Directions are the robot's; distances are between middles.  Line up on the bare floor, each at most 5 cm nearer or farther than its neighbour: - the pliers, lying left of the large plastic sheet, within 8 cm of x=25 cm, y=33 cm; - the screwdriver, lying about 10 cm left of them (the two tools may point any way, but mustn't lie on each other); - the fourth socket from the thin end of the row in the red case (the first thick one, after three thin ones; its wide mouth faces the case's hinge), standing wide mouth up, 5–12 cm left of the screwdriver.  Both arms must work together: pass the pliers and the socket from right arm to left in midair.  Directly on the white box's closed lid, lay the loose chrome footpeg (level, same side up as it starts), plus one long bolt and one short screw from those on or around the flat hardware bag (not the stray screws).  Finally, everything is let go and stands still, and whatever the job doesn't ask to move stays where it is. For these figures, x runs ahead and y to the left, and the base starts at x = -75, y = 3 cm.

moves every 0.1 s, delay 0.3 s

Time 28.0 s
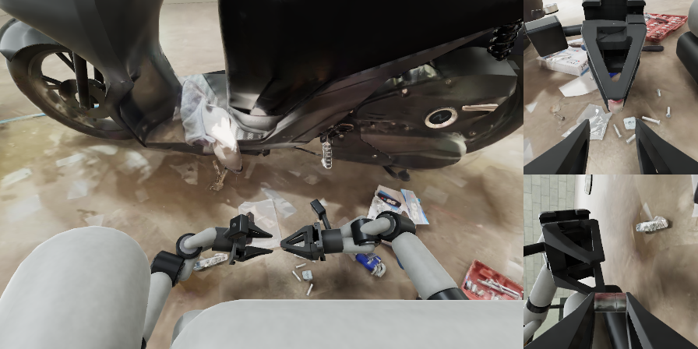C546 R512647330404526504526595516024e580603257 L506646331597525504500517402036e444604245

hold
hold
hold
hold
L507501499
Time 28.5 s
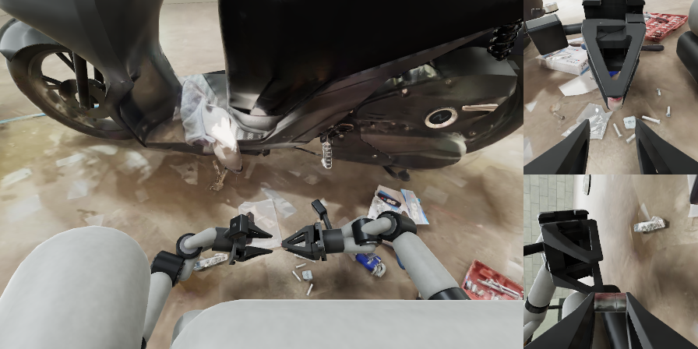C546 R512648331404527504527595516024e580603257 L506646331597526504500517401036e445604246

L513502498
L514502497
L510501499
L508501500
L509501500
L508500501
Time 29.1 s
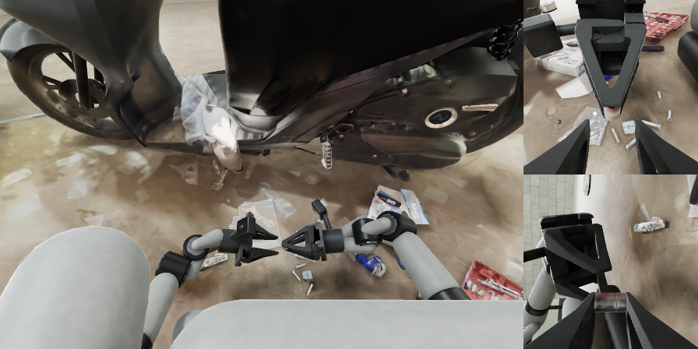C546 R512647331404527504527595516024e580603257 L510648330596526504500517401036e446604246

L507500501
L506501500
L504501500500500500493
L501501500500500500493
L499501500500500500486
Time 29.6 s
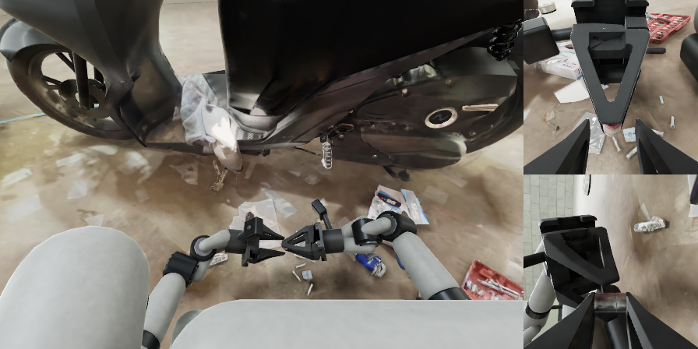C546 R512647331404527504527595516024e580603257 L514648330597526504499517402034e448605246

L499501500500500500486
L500500500500500500486
L500500499500500500490
L500499499500500500491
L500499500500500500495
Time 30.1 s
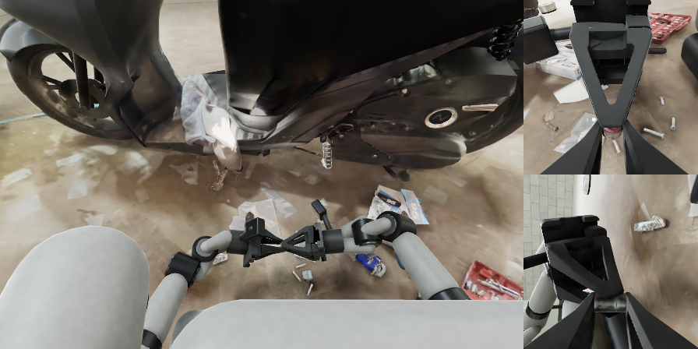C546 R512648330404527504527595516024e580603257 L514648330597526504500517401015e448605246

L500499500500500500495
L500499500500500500495
hold
hold
hold
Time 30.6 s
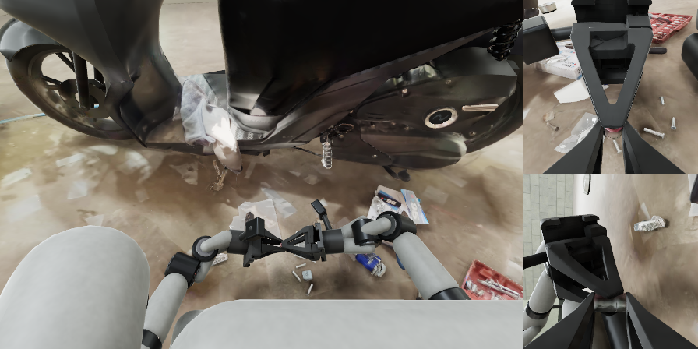C546 R512648330404527504527595516024e580603257 L514648330597526504500517401015e448605246

L500499500500500500514
L500500500500500500507
hold
hold
hold
hold
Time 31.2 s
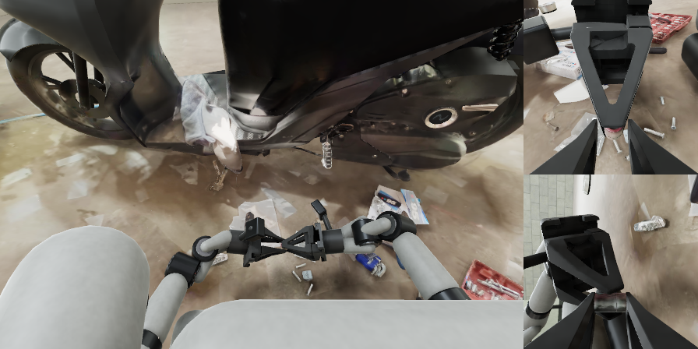C546 R512648330404527504527595516024e580603257 L514648330597526504500517401022e448605246

hold
L500499500
L499500500
L499500500500500500493
L500500500500500500493
L500501500500500500489
L499501500500500500491
L499500500500500500494
L500500500500500500494
